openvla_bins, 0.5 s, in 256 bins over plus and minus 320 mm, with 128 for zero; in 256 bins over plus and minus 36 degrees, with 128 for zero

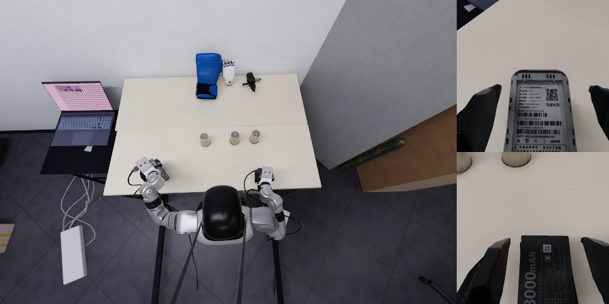R 184 100 951, 7 -55 83, 100 8 -3, 61. L -391 66 893, -52 -38 77, 77 -60 22, 74. Camera 1006, 0 -35 -94

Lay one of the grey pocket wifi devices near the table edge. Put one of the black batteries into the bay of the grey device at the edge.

128 131 136 130 130 134 186 125 131 141 130 128 133 226
